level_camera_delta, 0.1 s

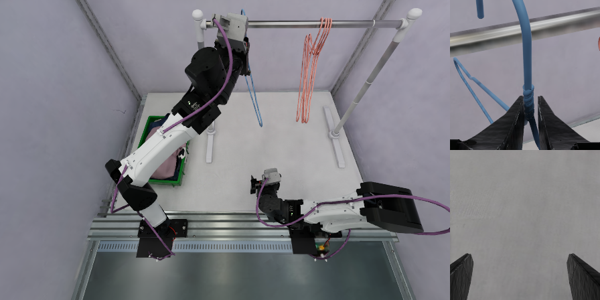R 115 747 306, -19 16 97, 98 -2 19, 59. L 45 314 510, 39 -26 88, 92 2 -40, 8. Camera 847, -3 87 50, 100 4 0

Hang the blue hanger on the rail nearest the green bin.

R500500500500500500501 L507499510496503510492
